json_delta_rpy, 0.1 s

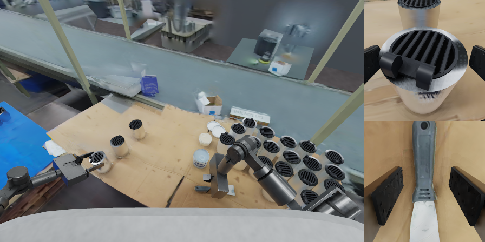R 381 -129 39, 1 18 -98, 100 -5 0, 48. L 528 468 34, 66 -59 -47, -66 -75 2, 94. Base. Head 0 48. Camera 60 1 875, 66 0 -75, 0 -100 0

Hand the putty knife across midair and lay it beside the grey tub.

{"right": {"position": {"x": -0.5, "y": -0.3, "z": -5.5}, "grip": 0.49}, "left": {"position": {"x": -6.0, "y": 3.1, "z": 19.3}, "rotation": {"roll": 0.4, "pitch": 0.0, "yaw": -0.1}}}
